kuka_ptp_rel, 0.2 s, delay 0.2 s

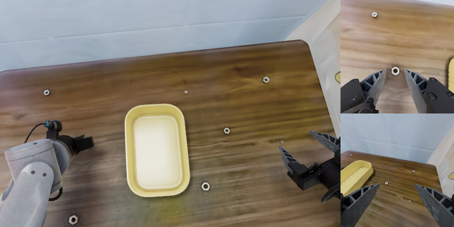R joints 12 27 -46 -133 67 16 -7, 342 -288 197, 76 24 -61, 28 -96 -3, 78. L joints 77 -55 -66 -96 -94 56 63, 438 249 41, 34 4 -94, 12 -99 0, 39. Camera 297 4 768, 25 -4 -97, -14 -99 0

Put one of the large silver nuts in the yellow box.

L: PTP_REL {A1 -0.06, A2 -0.01, A3 0.91, A4 1.23, A5 2.04, A6 -0.76, A7 -2.22}
L: GRIP(38.1)
